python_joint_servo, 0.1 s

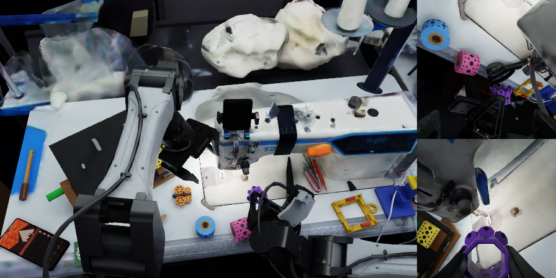R joints 67 55 19 -3 54 80, 218 -49 125, 92 10 -38, -20 -72 -67, 31. L joints -13 98 97 -90 26 -55, 273 72 208, -12 -42 -90, 69 -68 23, 71. Camera -95 109 820, 58 -7 -81, -13 -99 0
right.servo_j([1.162, 0.962, 0.325, -0.053, 0.936, 1.393])
right.gripper.move(0.031)
left.servo_j([-0.219, 1.708, 1.685, -1.571, 0.453, -0.968])
left.gripper.move(0.071)

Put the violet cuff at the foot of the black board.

right.servo_j([1.206, 1.085, 0.286, 0.426, 1.002, 1.351])
right.gripper.move(0.016)
left.servo_j([-0.230, 1.681, 1.661, -1.594, 0.466, -0.979])
